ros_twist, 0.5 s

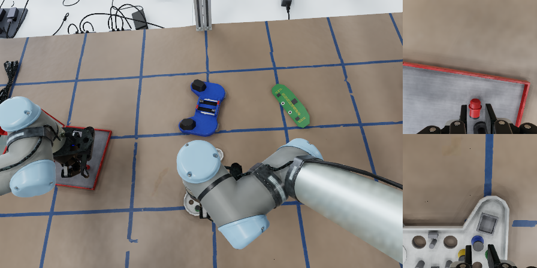R 329 17 60, 0 0 -100, -100 -1 0, 21. L 450 381 50, 0 2 -100, -100 0 0, 23. Camera 171 -12 823, 42 4 -91, -3 -100 -6

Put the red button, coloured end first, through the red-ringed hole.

right_twist: {linear: {x: 0.000, y: 0.000, z: 0.000}, angular: {x: 0.00, y: 0.00, z: 0.00}}
right_gripper: {position: 0.021}
left_twist: {linear: {x: -0.001, y: -0.001, z: -0.010}, angular: {x: 0.00, y: -0.01, z: -0.05}}
left_gripper: {position: 0.023}
